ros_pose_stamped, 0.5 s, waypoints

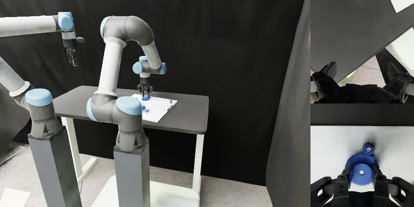R 610 -143 36, 0 0 -100, -18 -98 0, 31. L 330 253 326, 2 1 -100, -67 -74 -3, 85. Camera -807 -576 585, 90 22 -38, 24 -97 -1
right_pose: {position: {x: 0.6098, y: -0.1429, z: 0.0365}, orientation: {x: 0.996, y: -0.092, z: 0.002, w: 0.001}}
right_gripper: {position: 0.0312}
left_pose: {position: {x: 0.3303, y: 0.2532, z: 0.3264}, orientation: {x: -0.934, y: 0.357, z: -0.008, w: 0.011}}
left_gripper: {position: 0.0850}

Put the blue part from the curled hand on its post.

right_pose: {position: {x: 0.6096, y: -0.1429, z: 0.0360}, orientation: {x: 0.996, y: -0.092, z: 0.001, w: 0.001}}
right_gripper: {position: 0.0431}
